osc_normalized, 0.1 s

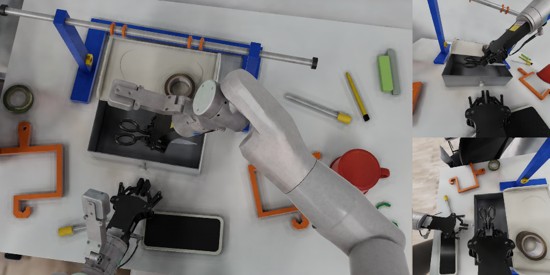R 387 161 90, -3 56 -83, 100 -6 -7, 16. L 293 164 31, 89 -23 -39, -13 -96 26, 6. Camera 129 14 1100, 25 3 -97, 13 -99 0

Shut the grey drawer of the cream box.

[-0.021, -0.086, 0.011, -0.004, -0.002, -0.003, 1.00, 0.000, 0.000, 0.000, 0.000, 0.000, 0.000, 0.84]
